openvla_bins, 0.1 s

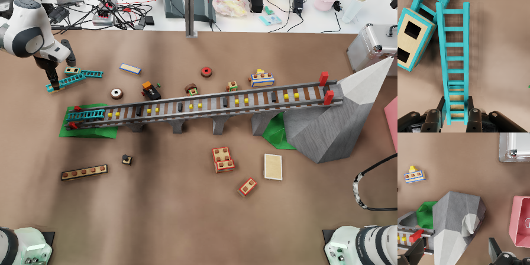R 554 -326 621, -7 50 86, 100 6 4, 88. L -606 -203 996, -25 54 81, 48 79 -38, 31. Camera 847, 3 -45 -89

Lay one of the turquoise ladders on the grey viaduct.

128 128 128 128 128 128 255 131 125 118 128 128 129 0
